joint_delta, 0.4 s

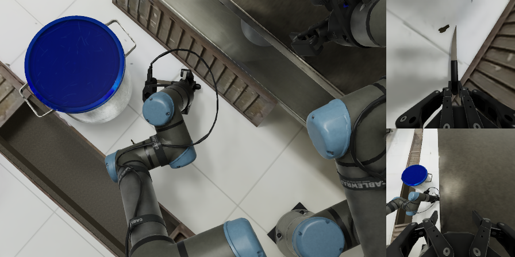R joints -109 -74 -78 -92 98 -18, 377 -433 568, 48 -2 -88, -1 -100 2, 87. L joints -112 -124 -103 -26 66 -65, 536 -273 33, 13 -47 -87, 60 -66 44, 18. Camera 282 -38 1436, 11 -11 -99, -69 -73 0

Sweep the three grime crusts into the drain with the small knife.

L506515449572521403482
